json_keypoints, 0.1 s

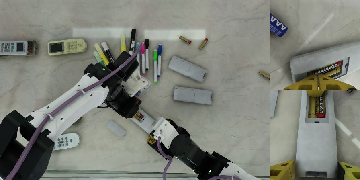R 186 -59 14, 47 58 -67, 77 -64 0, 44. L 248 20 28, -27 -35 -90, -57 -69 44, 0. Camera 151 -1 847, 20 1 -98, 0 -100 -1
{"right": {"points": [129.4, -127.9, 94.6, 161.3, -38.4, 14.5, 210.8, -79.3, 14.3]}, "left": {"points": [279.6, 61.7, 135.6, 241.9, 12.6, 32.2, 253.3, 26.5, 23.4]}}

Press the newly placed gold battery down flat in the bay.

{"right": {"points": [129.4, -127.9, 94.6, 165.3, -41.6, 14.6, 206.8, -75.9, 14.3]}, "left": {"points": [276.5, 64.0, 139.4, 235.3, 21.5, 34.6, 246.6, 35.6, 26.2]}}
